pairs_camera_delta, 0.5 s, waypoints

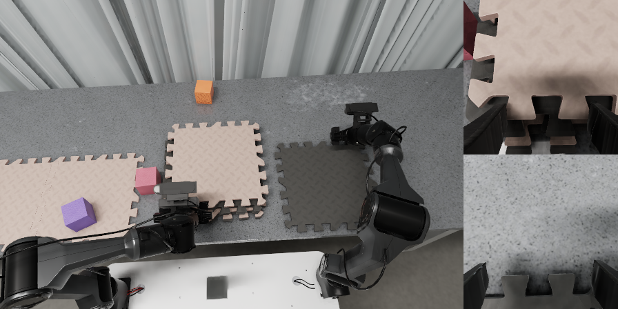R 375 -64 914, -1 -7 100, 100 -4 0, 87. L -124 148 774, -3 -8 100, 100 -5 2, 71. Camera 795, -2 -52 -85

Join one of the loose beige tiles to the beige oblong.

R: position x=+0 y=+0 z=+0 grip=+1 | L: position x=+0 y=-3 z=-7 rotation rx=-0.1 ry=+0.6 rz=-1.2 grip=-11
